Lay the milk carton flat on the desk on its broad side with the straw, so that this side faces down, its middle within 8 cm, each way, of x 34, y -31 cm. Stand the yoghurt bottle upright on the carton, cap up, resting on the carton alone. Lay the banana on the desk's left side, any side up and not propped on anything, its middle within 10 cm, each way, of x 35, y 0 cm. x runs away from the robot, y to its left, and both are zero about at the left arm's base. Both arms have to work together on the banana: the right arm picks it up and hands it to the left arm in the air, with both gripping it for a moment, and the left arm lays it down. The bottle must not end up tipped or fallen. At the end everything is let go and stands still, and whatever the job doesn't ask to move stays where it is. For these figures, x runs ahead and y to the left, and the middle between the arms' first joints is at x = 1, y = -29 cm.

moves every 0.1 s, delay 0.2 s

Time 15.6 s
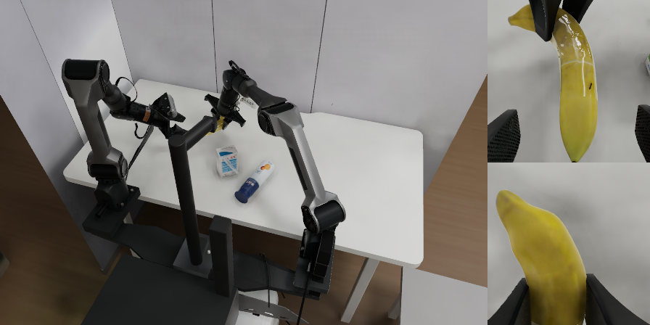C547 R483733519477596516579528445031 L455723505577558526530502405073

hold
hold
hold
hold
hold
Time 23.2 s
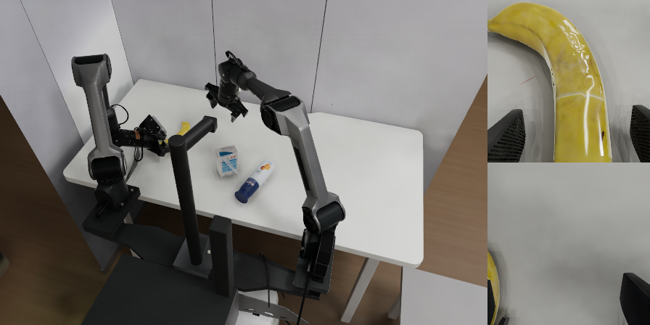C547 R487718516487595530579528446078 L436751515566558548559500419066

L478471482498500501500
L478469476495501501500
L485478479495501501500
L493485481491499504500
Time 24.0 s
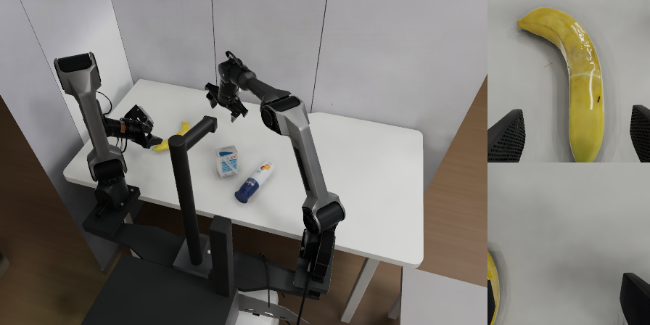C547 R487718516487595530579528446078 L427737509560565546561499421071

L531491472488496506500
L522495479491497504500
L522497480493496503500
L526498478494496503500
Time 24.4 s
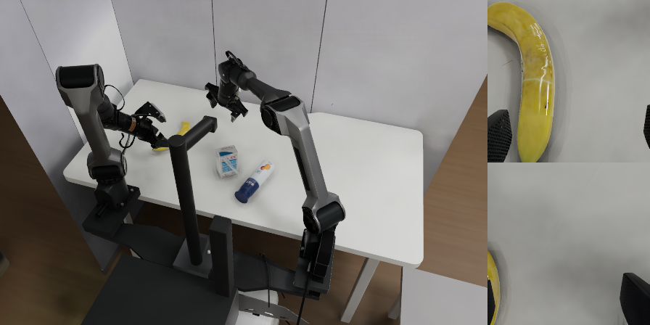C547 R486717516487594530579528446078 L436733502555575538563493422084

L523498480495497502500
L523499480495495502500
L526499478495495502500
L520500482496496501500
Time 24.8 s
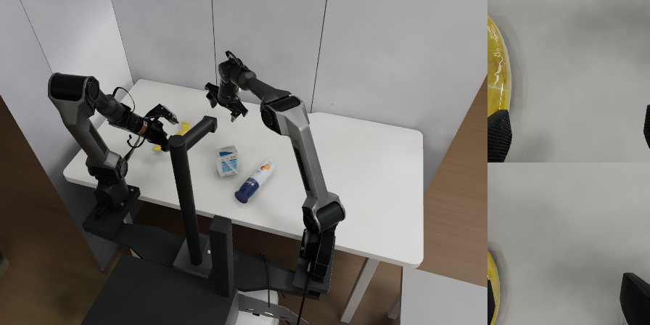C547 R486717516487594530579528446078 L444732495552579534564491423084

L520500482497495501500
L524500479498496501500
L519499484498495501500
L519499484498494501500
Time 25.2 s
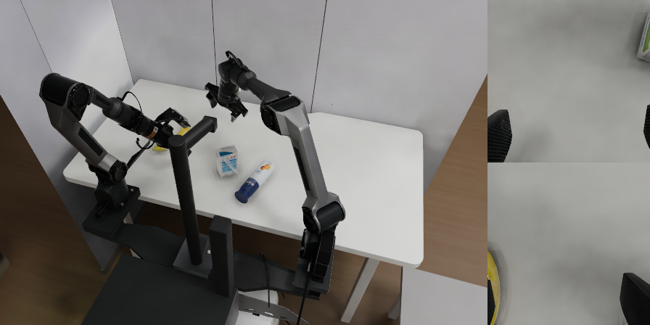C547 R486717516487594530579528446078 L453731488550581531565489424084

L524498482498494500500
L522497485500495500500
L524497485500494501500
L527498482499494501500
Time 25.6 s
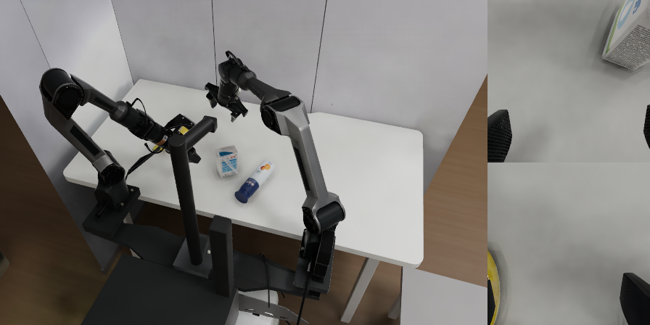C547 R486717516487594530579528446078 L461732480549582530567487427084

L528498481499494501500
L529498479500494500500
L530498478500493500500
L532498477501493500500
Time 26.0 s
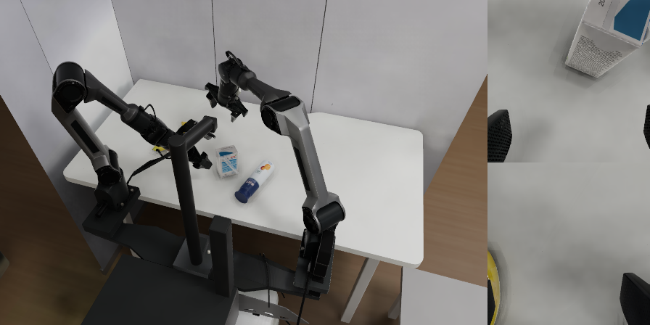C547 R486717516487594530579528446078 L470731473547583530569487429084

L522498484501494500500
L523497486501494501500
L527497485501494501500
L534496481501495501500
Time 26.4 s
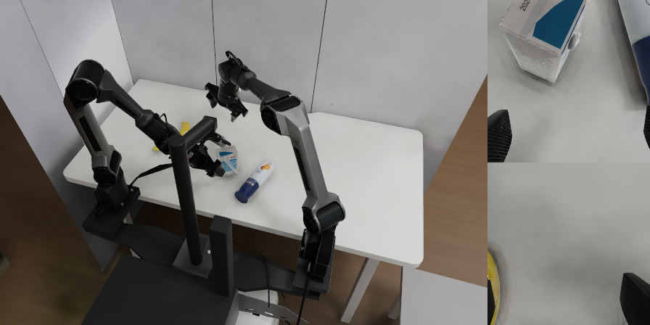C547 R486717516487594530579528446078 L480731466545583533572488432084

L524497486502496501500
L525498490502496502500
L526498492502496503500
L527498493502497503500
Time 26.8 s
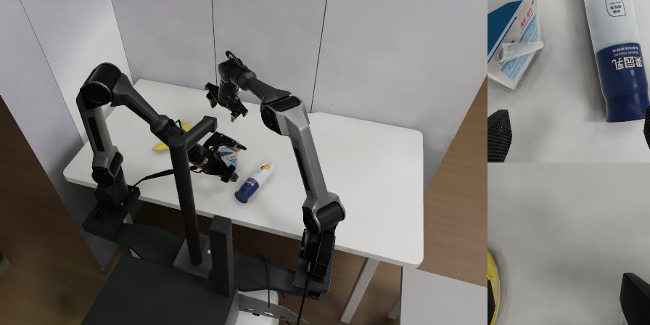C547 R486717516487594530579528446078 L490731460543583535576488436084

L523498493502497502500
L517498495502498502500
L513501499502497504500
L510503501502497505500
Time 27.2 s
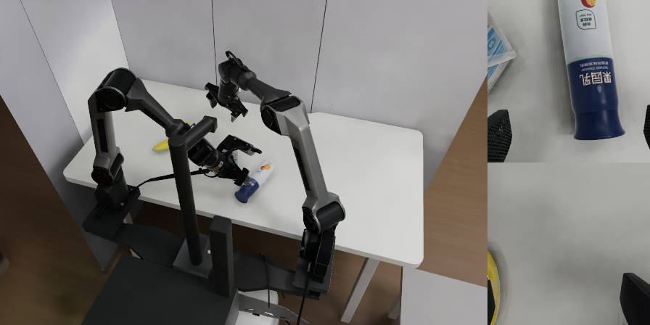C547 R486717516487594530579528446078 L499731457540584537578490438084

L508504502502497505500
L507503503502498504500
L506503503502498504500
L506502503502497504500
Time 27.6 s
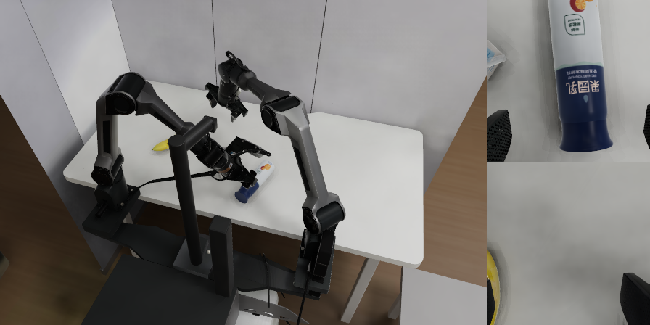C547 R486717516487594530579528446078 L503733457535585538580494440084

L506502504502497504500
L504501504501498503500
L501500503
L499499504
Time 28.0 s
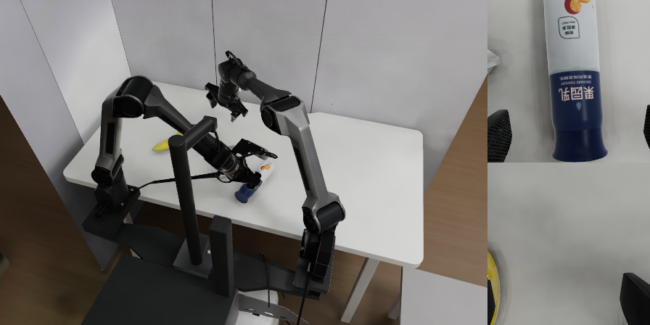C547 R486717516487594530579528446078 L506734457531586540581497442084

L499498504
L499498504
L499498503
L499498503
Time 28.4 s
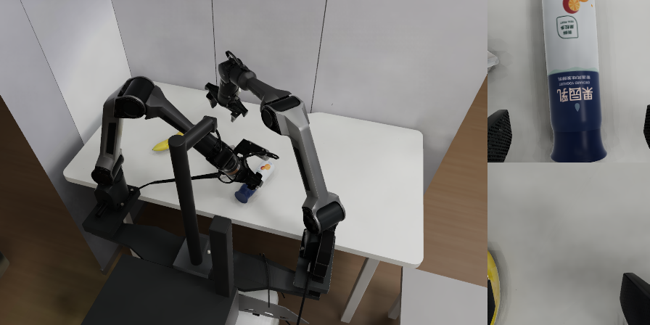C547 R486717516487594530579528446078 L506734457530587539581498442084

L500499502
hold
hold
hold
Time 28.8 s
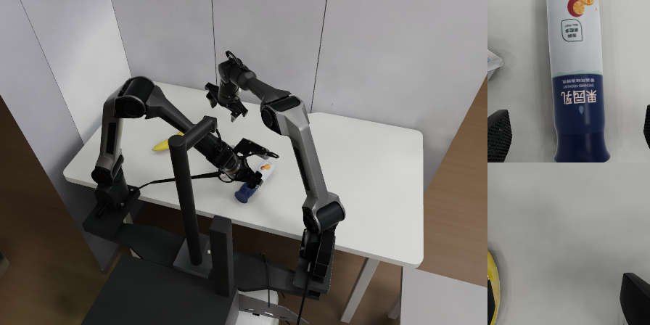C547 R486717516487594530579528446079 L506734458530587540582499442084

hold
L505513506501499500500
L510526512
L510523510
L512523510500499499500
L515524509
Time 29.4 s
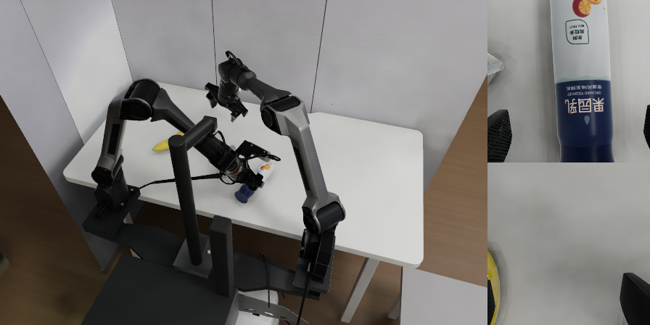C547 R486717516487594530579528446079 L506739460527587542582502443084

L514524509
L512523508
L509513504
L507505500
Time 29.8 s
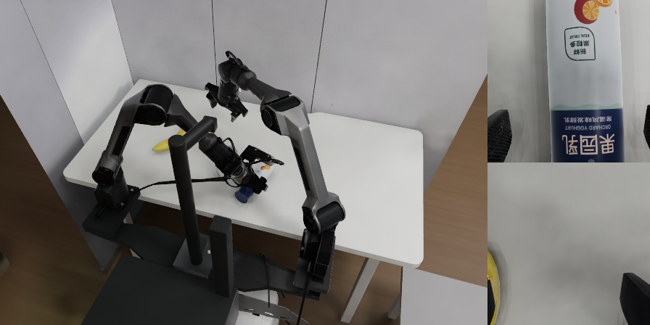C547 R486717516487594530579528446079 L509748464526587543583502444084

L505500498499500498494
L505499498499500498494
L504500498499500498488
L502500498499500499488
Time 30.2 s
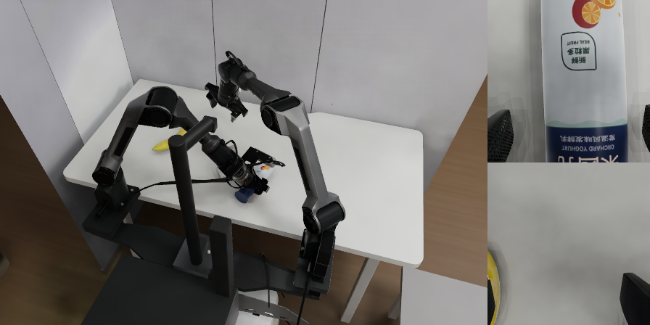C547 R486717516487594530579528446079 L511750465527586543583502445080

L501500498499500500488
L501500499500500500488
L500500499500500500488
L499501499500500500488
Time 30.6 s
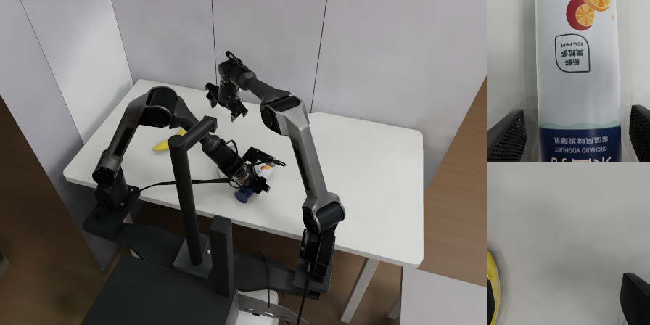C547 R486717516487594530579528446079 L511750465528586542583500445063

L499500499500500500488
L499500499500500500488
L499500500500500500488
L499500499500500500494
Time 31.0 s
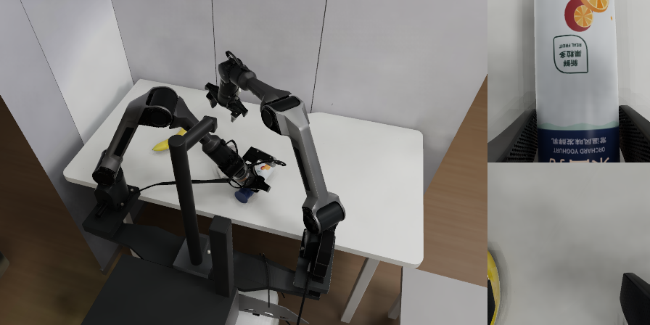C547 R486717516487594530579528446079 L512750465528586542583500445049

L499500499500500500494
L498497497495502500494
L497494494490504500504
L498487492485507498500
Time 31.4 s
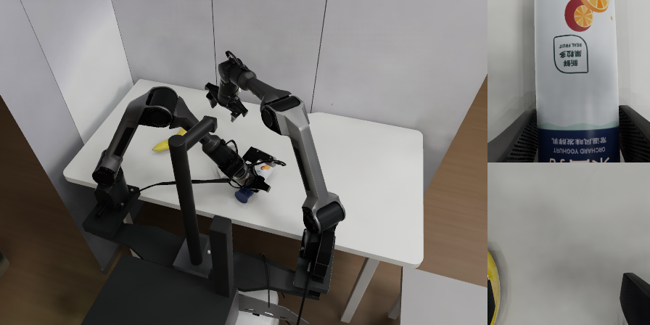C547 R486717516487594530579528446079 L512750465528586542583500445049

L500481491483508496500
L505473492483509491500
L509466495485509487500
L512460500488507484500
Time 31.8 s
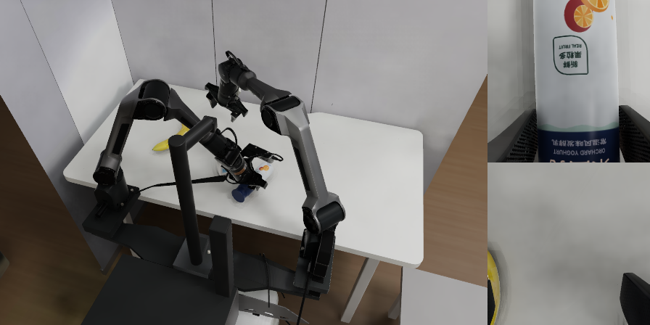C547 R486717516487594530579528446079 L510747462530592526580491441049

L513457504491506483500
L509458507493504483500
L505460509495503484500
L501464507495502486500
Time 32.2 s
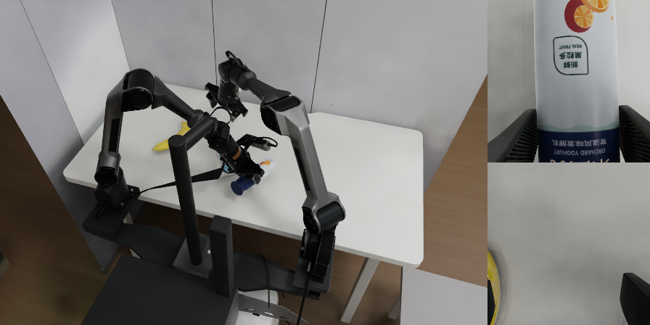C547 R486717516487594530579528446079 L510738462542590510574473438049

L499466505495501488500
L499468502494501488500
L498470499494501488500
L497471498494501488500
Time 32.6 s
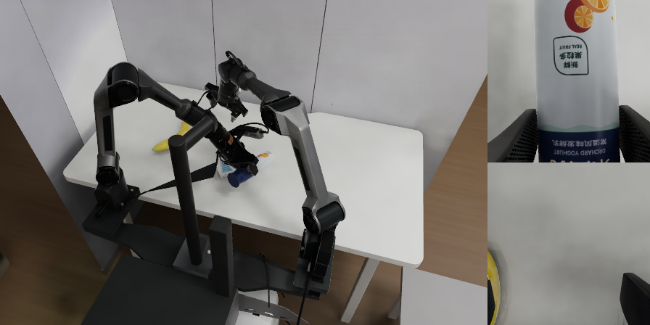C547 R486717516487594530579528446079 L508730462551586502569460440049

L496472497493500488500
L492471500493499488500
L488471502493499487500
L479472504491498486500
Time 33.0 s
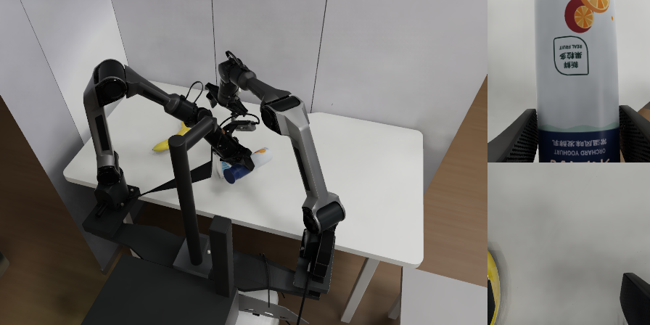C547 R486717516487594530579528446079 L506724460559580494565448444049

L472474506489497484500
L467478506490497485500
L465481505491498485500
L465483505492498486500
